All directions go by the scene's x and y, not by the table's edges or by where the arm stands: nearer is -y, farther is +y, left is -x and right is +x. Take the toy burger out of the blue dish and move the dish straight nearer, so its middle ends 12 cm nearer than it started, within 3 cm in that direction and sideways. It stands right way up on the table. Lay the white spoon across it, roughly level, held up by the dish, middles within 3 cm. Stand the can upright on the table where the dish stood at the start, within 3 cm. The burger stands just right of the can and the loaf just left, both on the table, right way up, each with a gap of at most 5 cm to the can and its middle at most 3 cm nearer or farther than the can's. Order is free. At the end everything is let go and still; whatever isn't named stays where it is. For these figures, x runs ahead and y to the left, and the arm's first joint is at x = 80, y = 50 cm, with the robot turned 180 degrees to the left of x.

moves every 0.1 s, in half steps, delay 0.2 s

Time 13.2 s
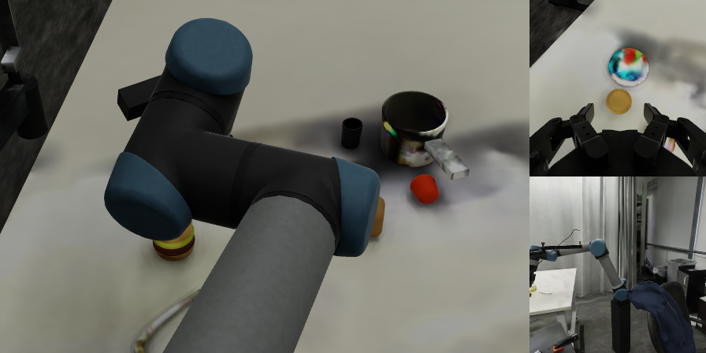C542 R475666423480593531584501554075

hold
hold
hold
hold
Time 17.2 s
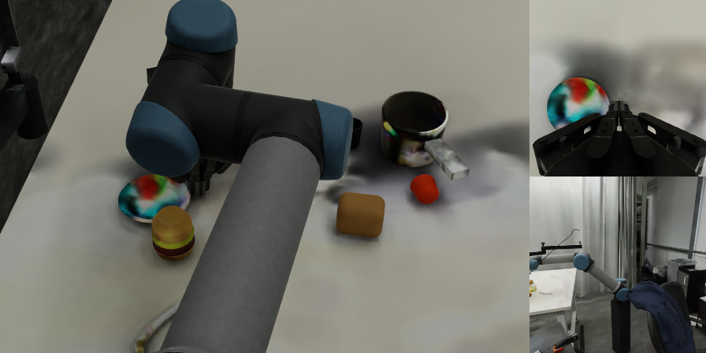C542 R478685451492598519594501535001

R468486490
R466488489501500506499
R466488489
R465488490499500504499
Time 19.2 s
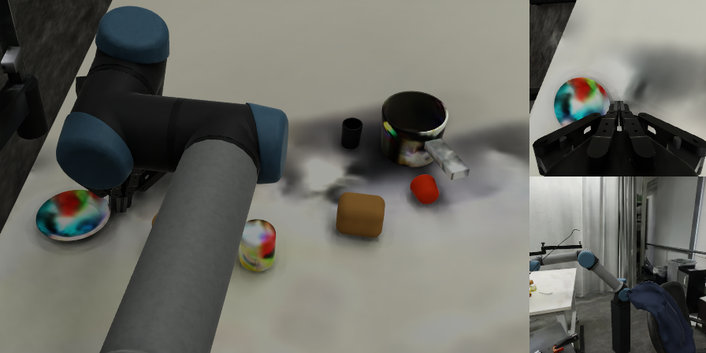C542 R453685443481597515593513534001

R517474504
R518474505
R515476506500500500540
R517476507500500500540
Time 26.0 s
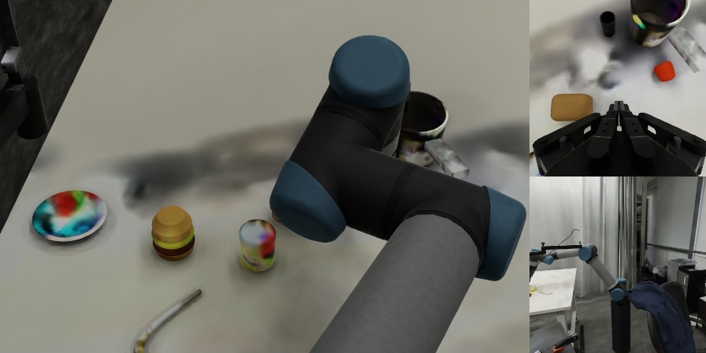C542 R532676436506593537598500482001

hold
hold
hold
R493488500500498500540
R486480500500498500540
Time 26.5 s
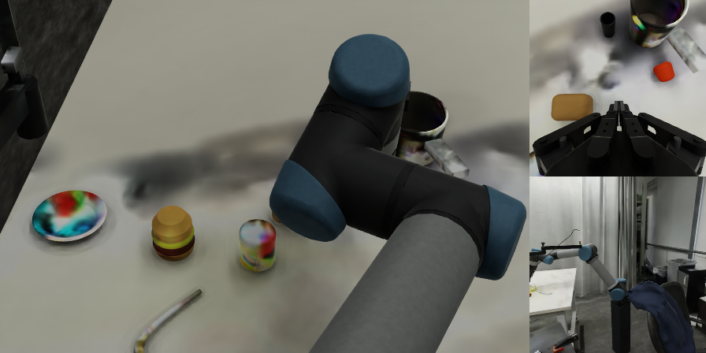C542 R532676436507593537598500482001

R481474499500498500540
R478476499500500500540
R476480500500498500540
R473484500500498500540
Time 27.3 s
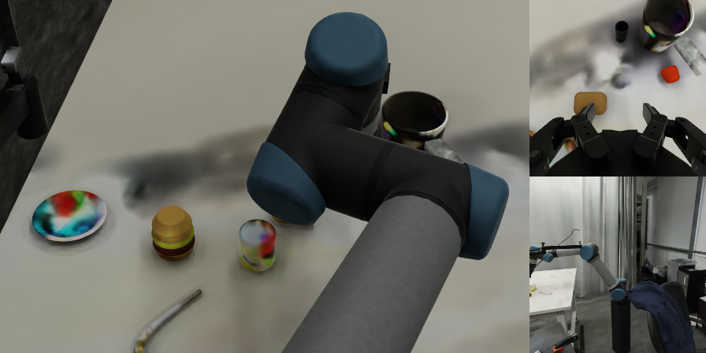C542 R524669436506593537599500484084

R480502498
R478502497
R480502498
R481504499
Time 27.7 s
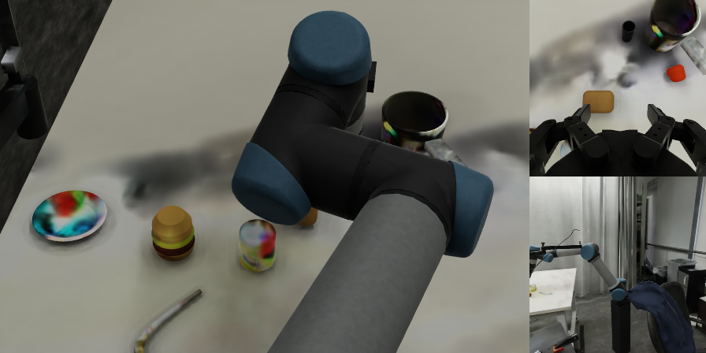C542 R521669435506593537599500484085

R481504499
R484504499
R487504498
R487504498
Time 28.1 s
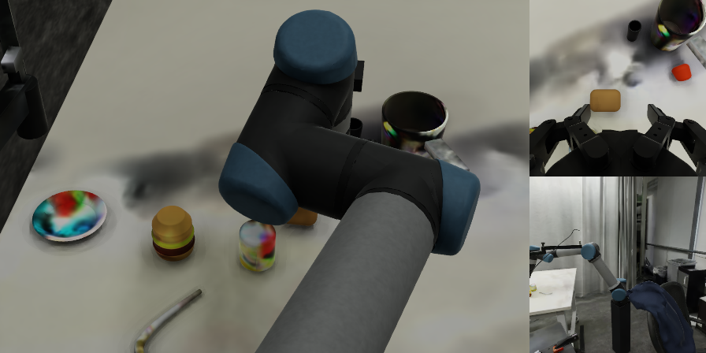C542 R518669435506593537599500484085

R488504499
R488504499
R490504498
R490504498
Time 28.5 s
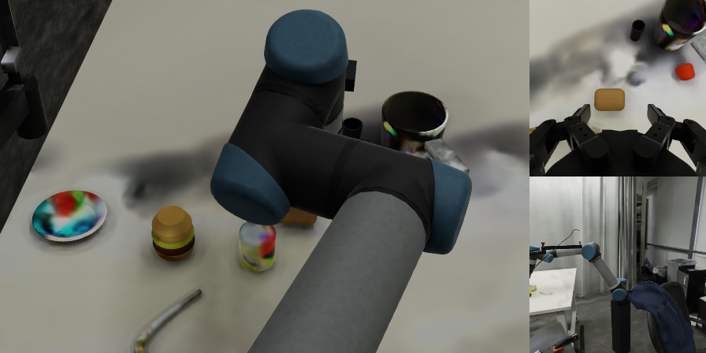C542 R516669435506593537599500484085

R491504499
R493504500
R494504498
R494504498
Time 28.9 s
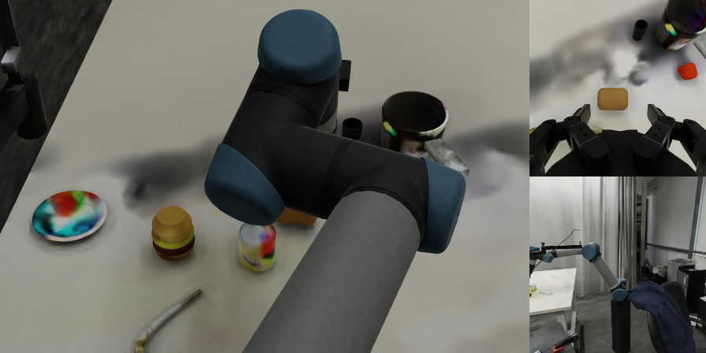C542 R515669435506593537599500484085

R494504498
R493504500
R491504499
R491504499
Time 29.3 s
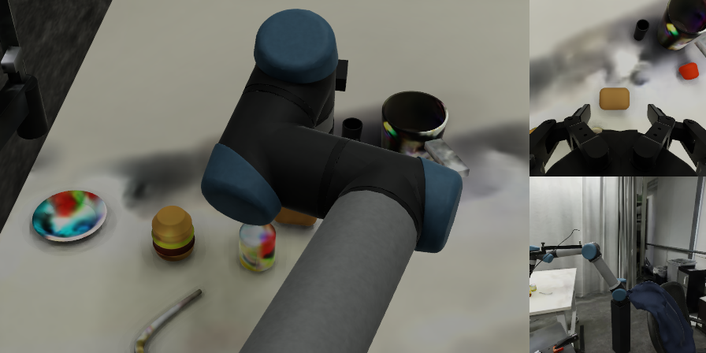C542 R514669435506593537599500484085

R494504498
R494504498
R494504498
R493502500
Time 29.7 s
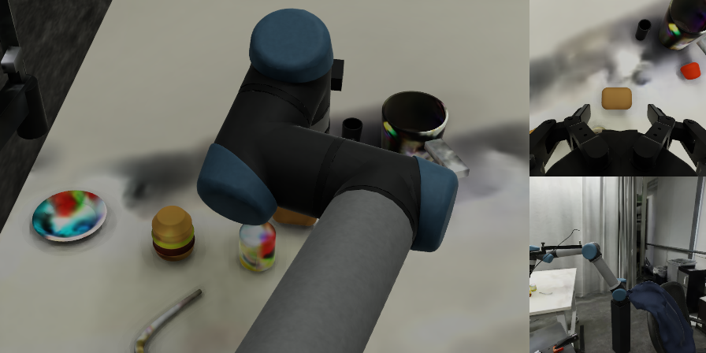C542 R513669435506593537599500484085

R496502499
R496502499
hold
hold
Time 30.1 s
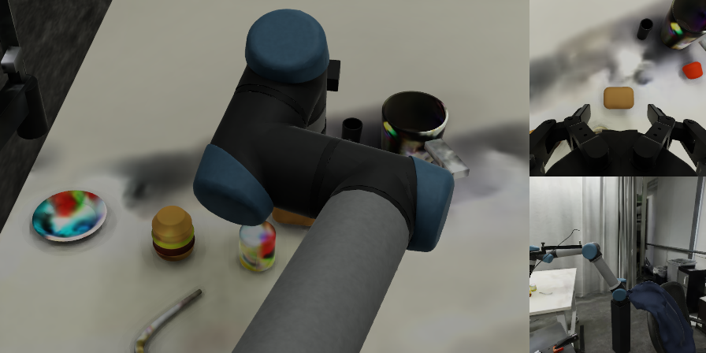C542 R512669435506593537599500484085

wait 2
R500512503
R503520507
R502528511
R502532511
R502536511
R502536511
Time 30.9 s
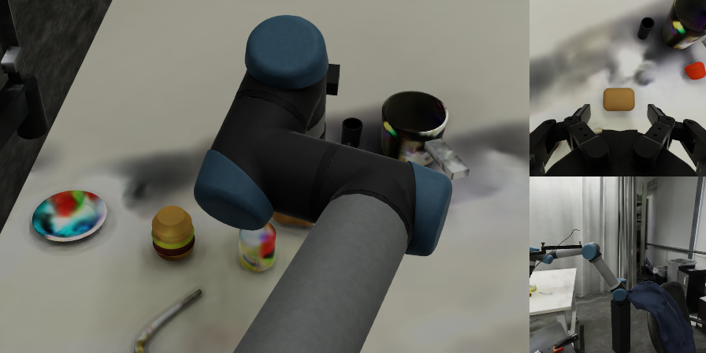C542 R512672437506592538599500484085

R502536511
R502538511
R502538511
R500536510
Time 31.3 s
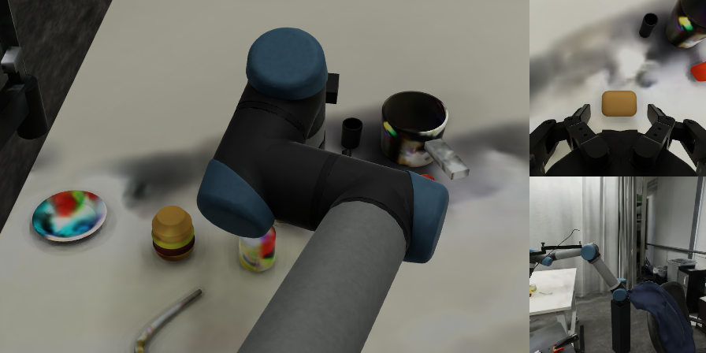C542 R512676438506592538599500484085

R500528507
R500526507
R500526507
R501524506499500502460
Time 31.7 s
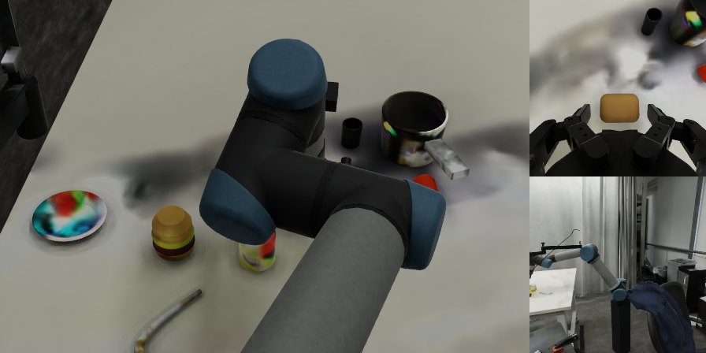C542 R512679440506592538599500484085

R502518504499500502460
R500514503499498502460
R502514501497500500460
R502512501497500500460
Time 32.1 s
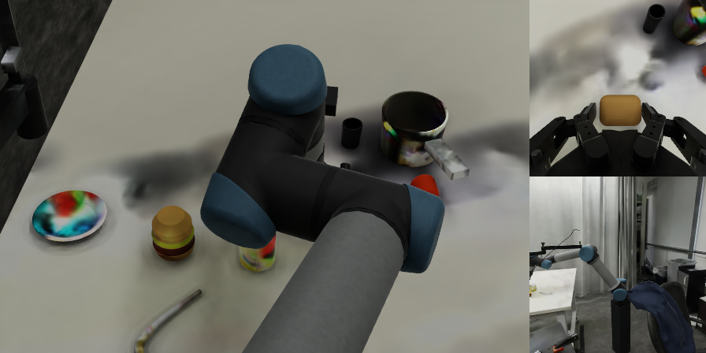C542 R512681440506592538599500484056

R503512502499500502460
R502512501499500502460
R502510501
R501502498
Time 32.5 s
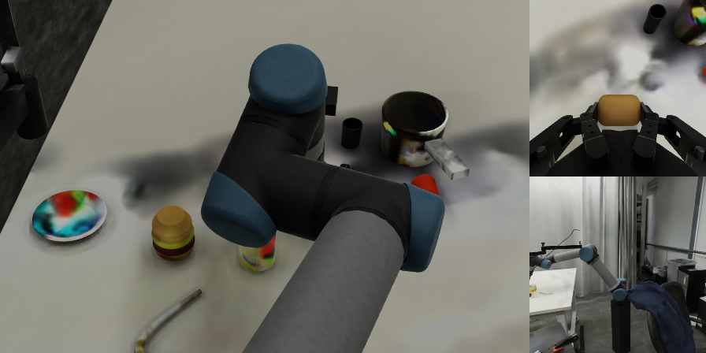C542 R512681441506592538599500485056

R501492498
R498482499
R499474502
R495470504
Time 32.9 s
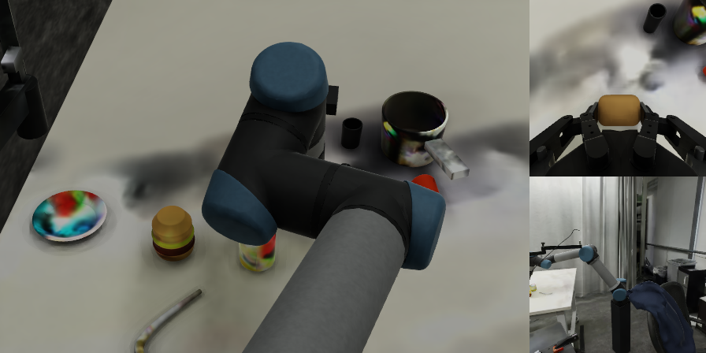C542 R512681440505593537599500484056

R492468504
R493474503
R498480503
R499486502
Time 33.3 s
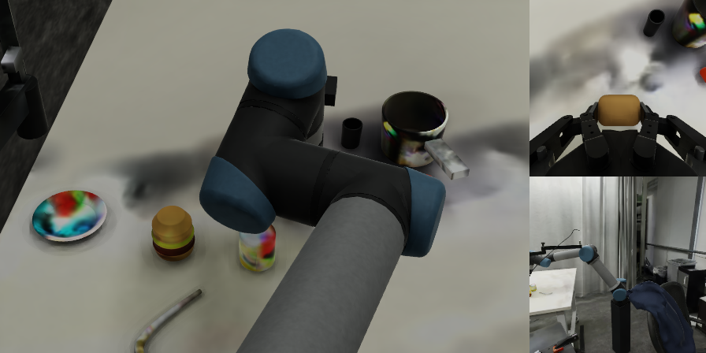C542 R511678441505593536599501484056

R499486502
R499490502
R499490502
R500492500
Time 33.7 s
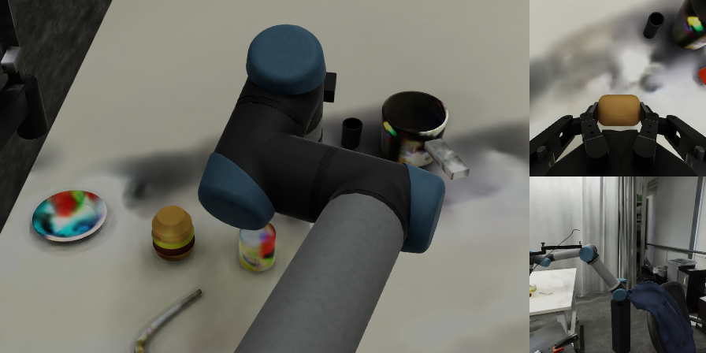C542 R511677441505593536599501484056

R500494500
hold
hold
hold
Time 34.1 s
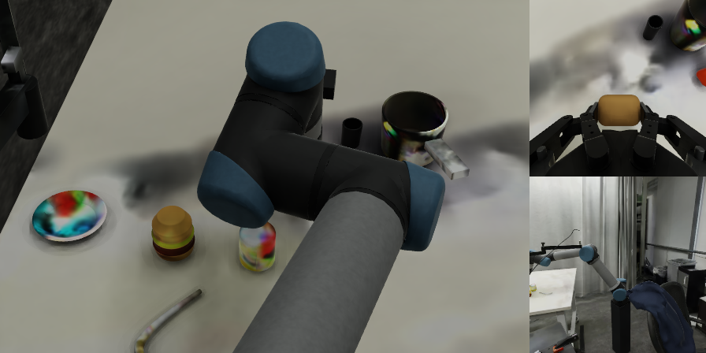C542 R511676441505593537599500484056

R474498516500490500490
R406494554500466500490
R320492593500438500490
R259496607500422500490
R257502589500424500490
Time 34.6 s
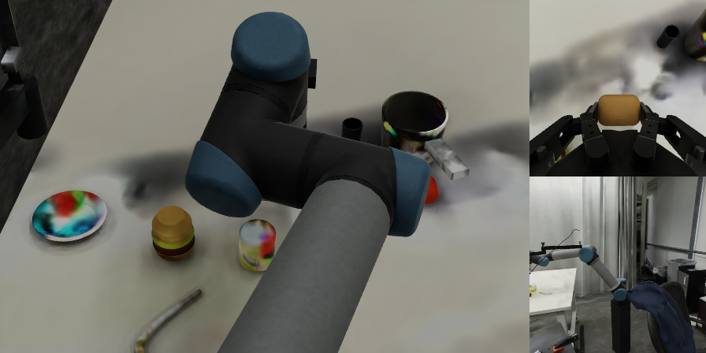C542 R491673452497593537600500509056

R320506555500446500490
R412510524499474502490
R477512506497494500490
R500512500
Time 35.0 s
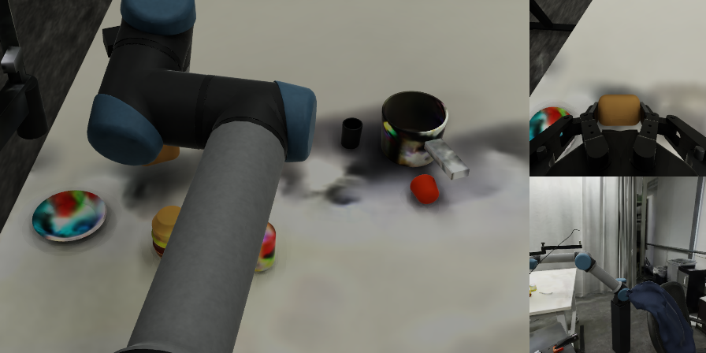C542 R462673461486592535592500538056

R500512500
R502512501
R502512501
R500508500
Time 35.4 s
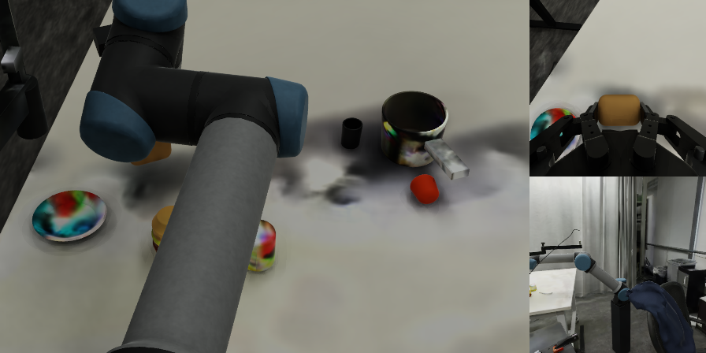C542 R462673461486593535592500538056

R500504500
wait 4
R500510500
R500520500
R500528500
R500530500
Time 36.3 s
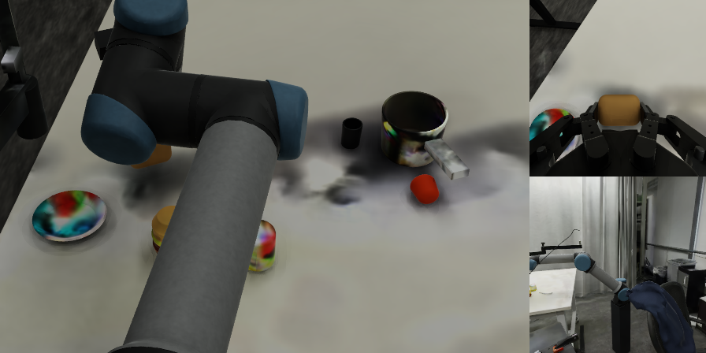C542 R462676461486593534592500538056

R500526500
R500522500
R500516500
R500512500
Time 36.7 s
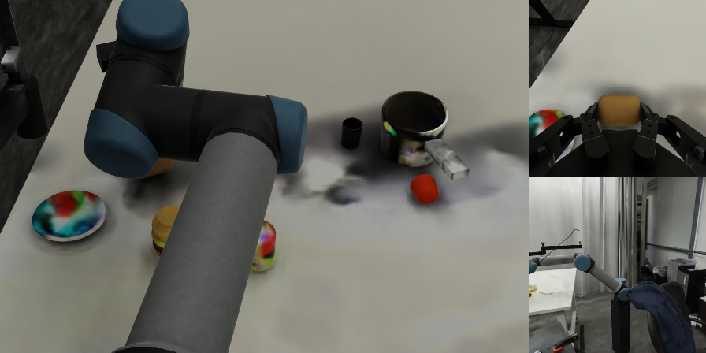C542 R462679461486593534592500538056

R500508500
R501506498
R501504498500500500526
R500502500500500500526
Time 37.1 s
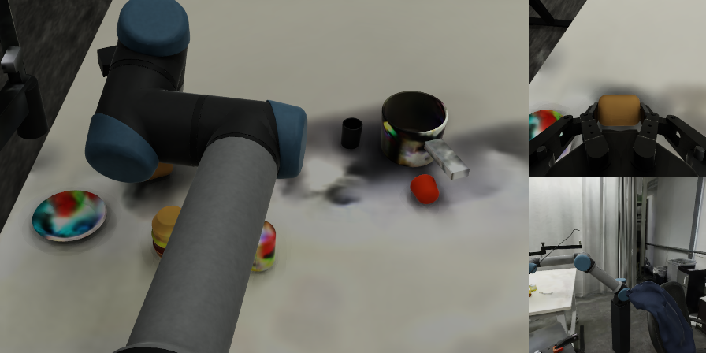C542 R462681461486593534592500538056

R500498500500500500526
R500498500500500500519
R502488497500500500508
R503478495
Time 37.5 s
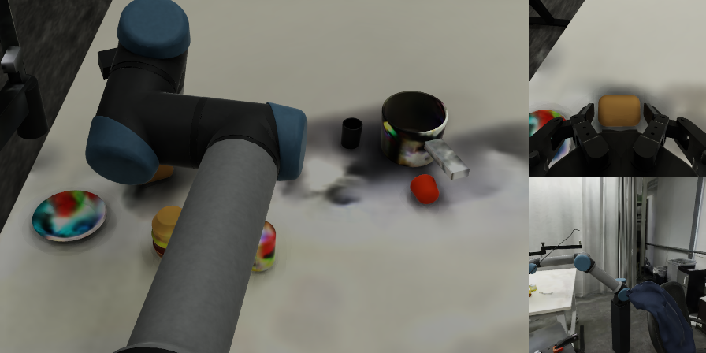C542 R462681461486593534592500538082

R502468494
R502464494
R503460495
R505460493
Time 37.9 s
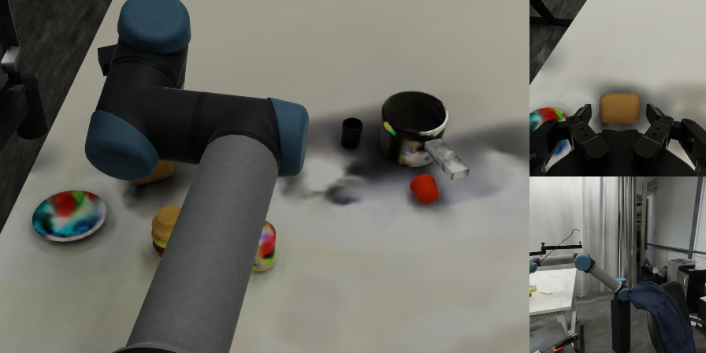C542 R463679460486593533592501538082

R503458495
R505458493
R505458493
R505458493
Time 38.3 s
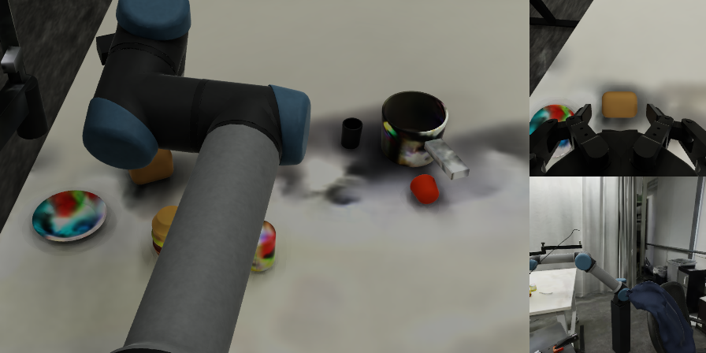C542 R463673459486593533592501538082

R502468497
R503478500
R503486500
R503486500
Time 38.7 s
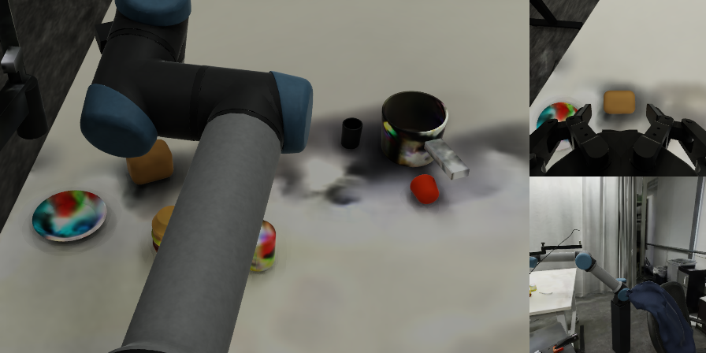C542 R463670458486593533592501538082

R501490498
R500494500
hold
hold
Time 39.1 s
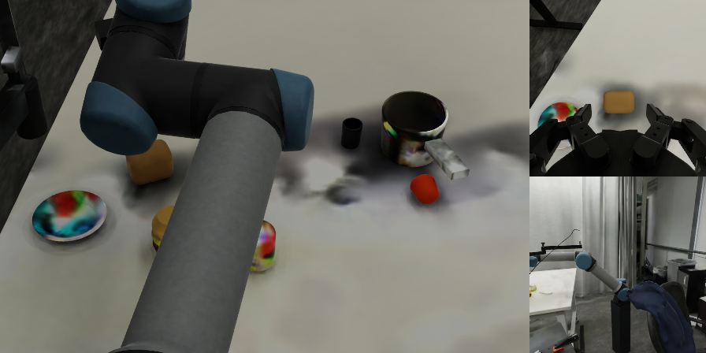C542 R464669458486593534592500538082

hold
hold
R514502490
R549500466500494500500
R595498430498490499500
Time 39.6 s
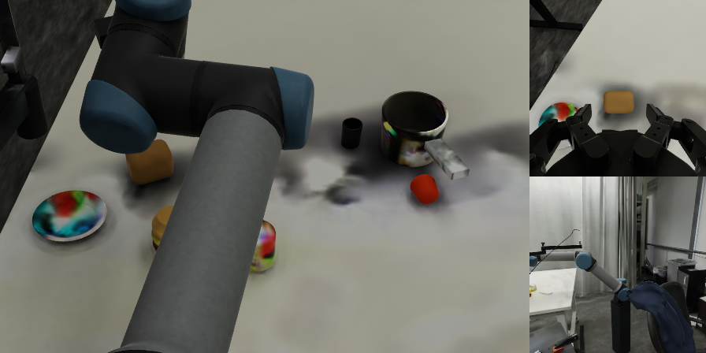C542 R465669457486593534592500538082

R630496395498484499500
R641500369500484500500
R632504353502482501500
R609508354502484501500
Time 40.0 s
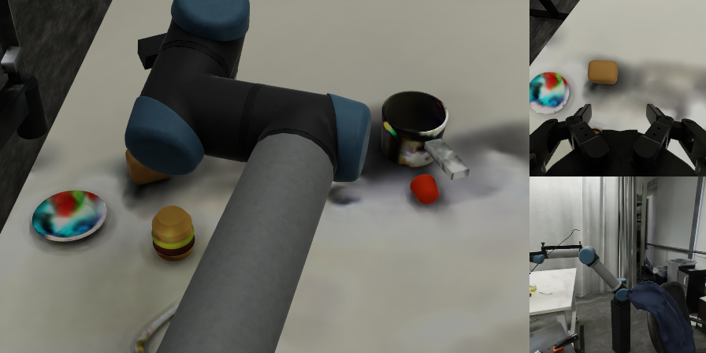C542 R487669438483593532588500547082

R581510374502486501500
R547508416502492501500
R520504461
R504502491
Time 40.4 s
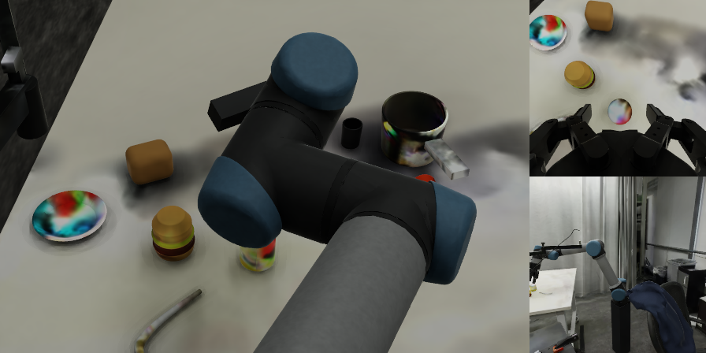C542 R501670418480593532585501553082

hold
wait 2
R498512503498500499492
R497522508498500499492
R498532510500500500493
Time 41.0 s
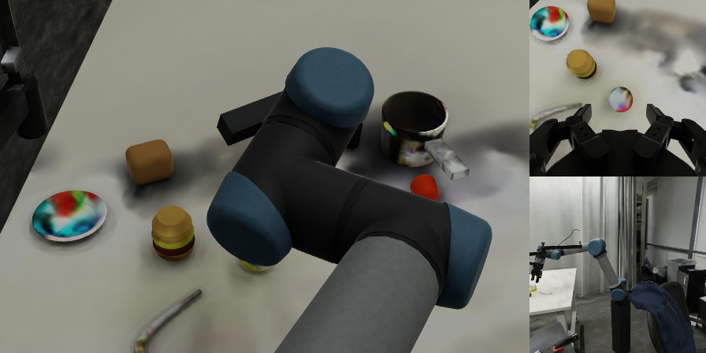C542 R501670417480593532585500553081

R496534509
R494536508
R493536510
R495528507
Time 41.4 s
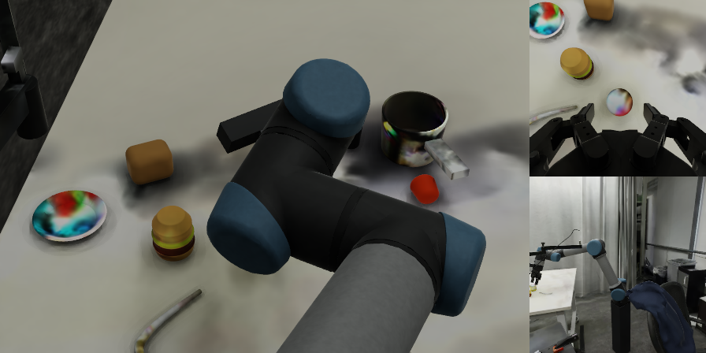C542 R501675419480592532585500553074

R494526508
R494526505
R493528507
R494524505
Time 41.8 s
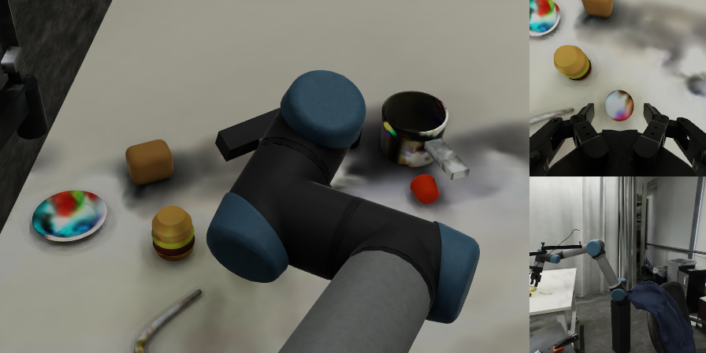C542 R500678420480592532585500553074

R495522507
R495520504498498499460
R495518504498498499460
R496514502498500499460
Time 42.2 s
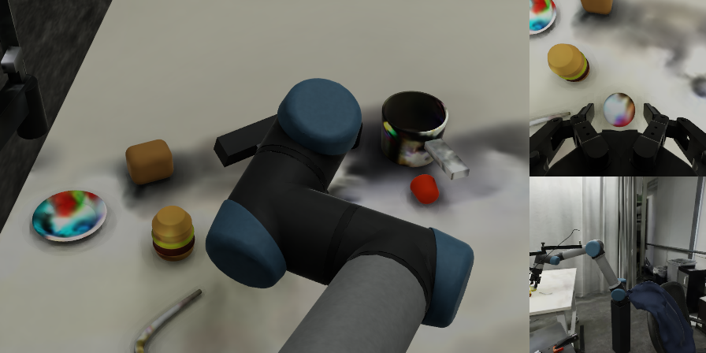C542 R500681421480592532585500553072

R496510502497500500460
R497508500497500500460
R497508500499500502460
R497508500500500500460
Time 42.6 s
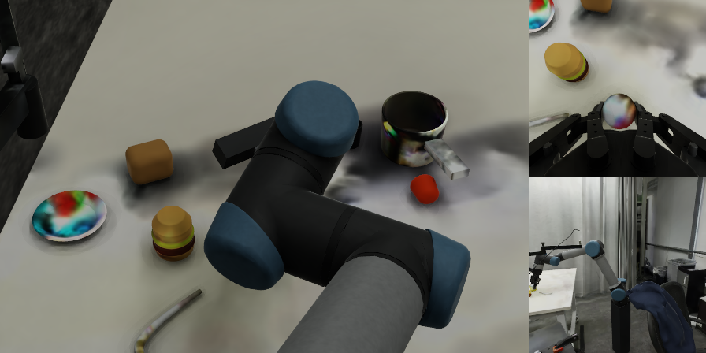C542 R500681421480593532584500554041

R497508500499500502460
R498498499
R498490499
R498480499
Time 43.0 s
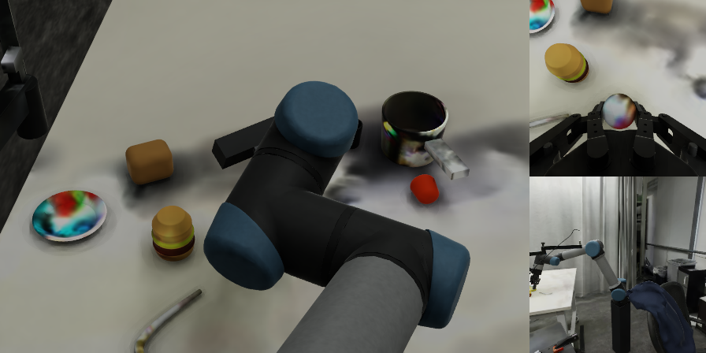C542 R499681422480592532585500553041

R496476502
R495470504
R493470507
R495476504
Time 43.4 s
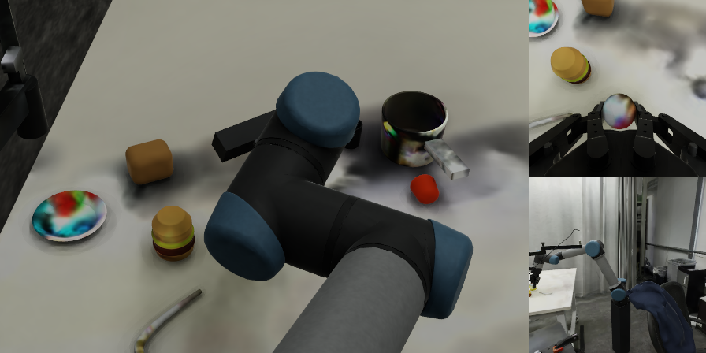C542 R499679422479593531585501553041

R496486502
R497492500
R499494502
R499494502
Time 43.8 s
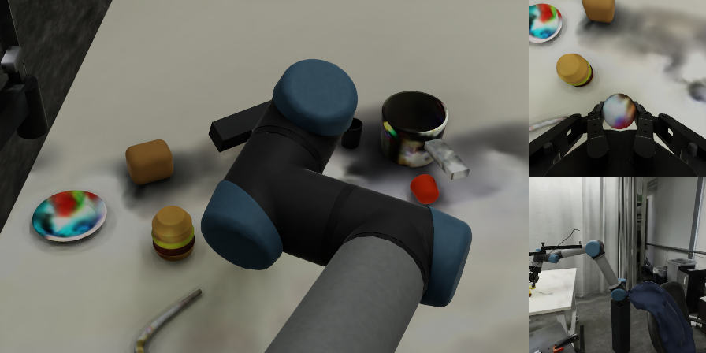C542 R498676422479593531585501553041

R499494502
R500496500
R500496500
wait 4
R491498516
R470494557
R441492605
R415498631
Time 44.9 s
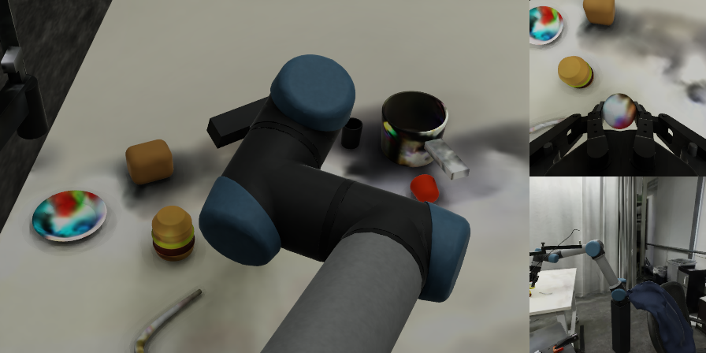C542 R497675425480593532585500553041

R409506622
R429512584
R465512539
R490512510
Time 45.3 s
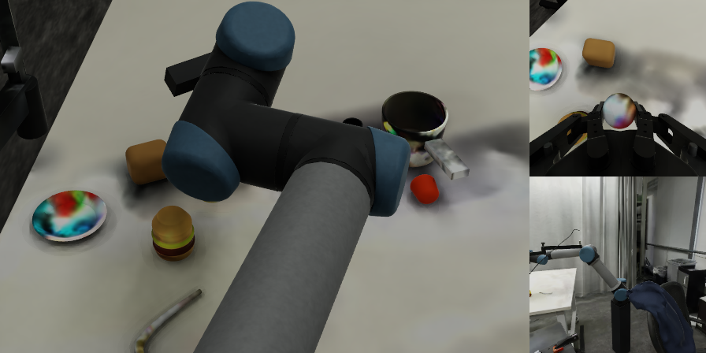C542 R482673447480592532584500553041

R500512500
R502512501
R502510501
R502508501
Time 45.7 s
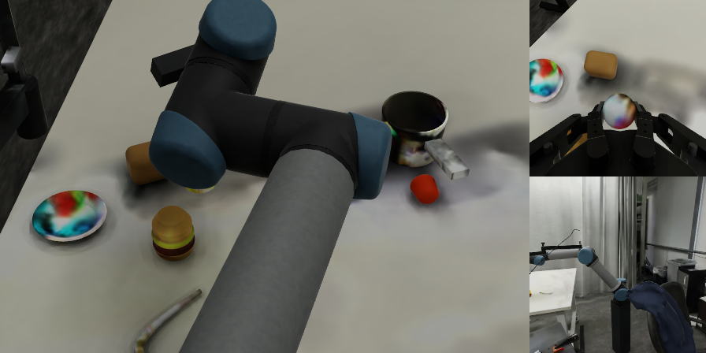C542 R481674448479593532585500553041

R500504500
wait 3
R490504498
R479508492
R471508489
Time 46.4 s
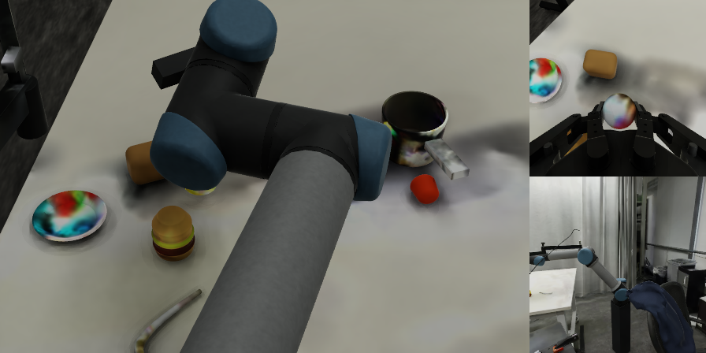C542 R481675448479593532585501553041

R469504488
R468500490
R466498489
R468498490
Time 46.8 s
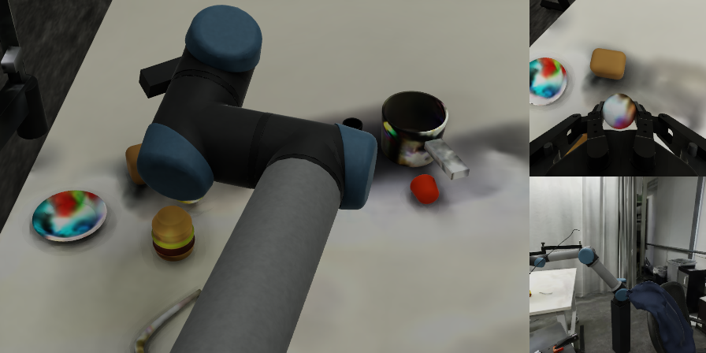C542 R476677446479593531585501553041

R469498488
R472506490
R475510490
R482510495
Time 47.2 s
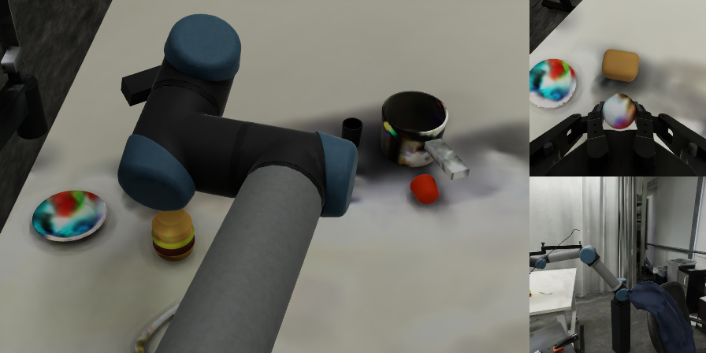C542 R470680444479593531585501553041

R489506495
R492502497
R495500497
R495500497
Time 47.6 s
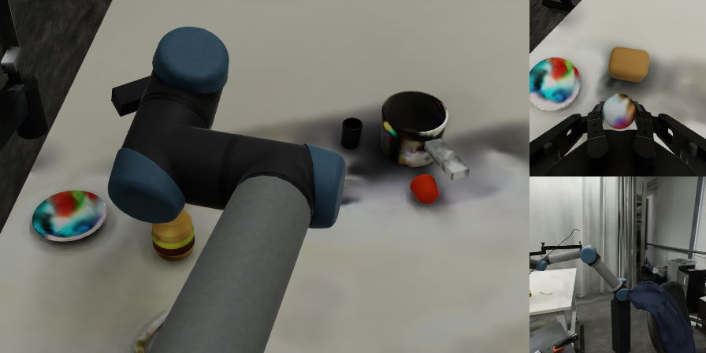C542 R468682444479593532585501553041

R495500497
R495500497498500499527
R495500497498500499527
R497500498500498500527
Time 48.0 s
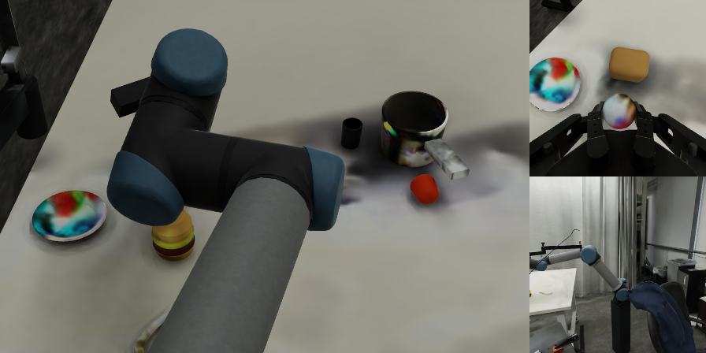C542 R468682444480593532585500553041

R497500498500498500521
R500488497500500500509
R503476495
R503468495
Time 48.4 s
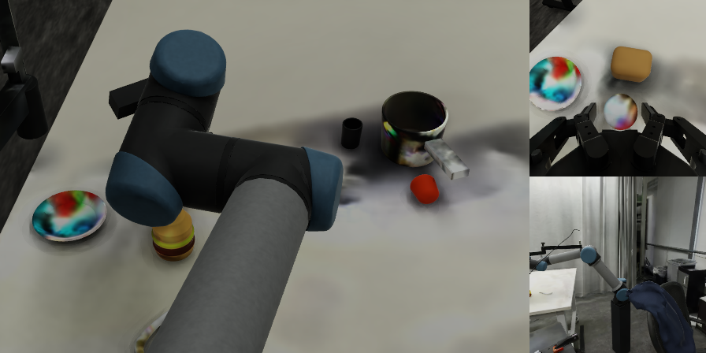C542 R468682443480593531584501554068

R505464496
R506462495
R508460496
R508460496
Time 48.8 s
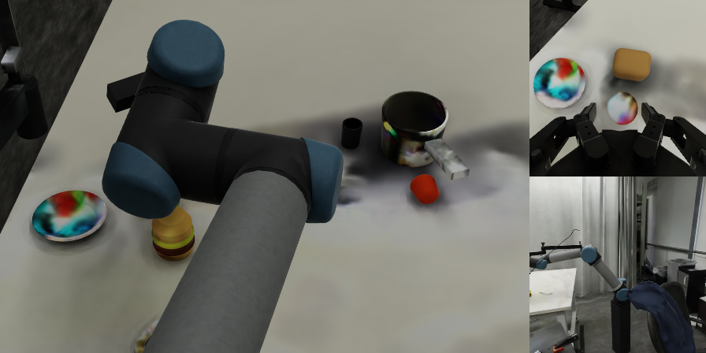C542 R468678442480593530585501553068

R510460497
R508460496
R508460496
R508460496
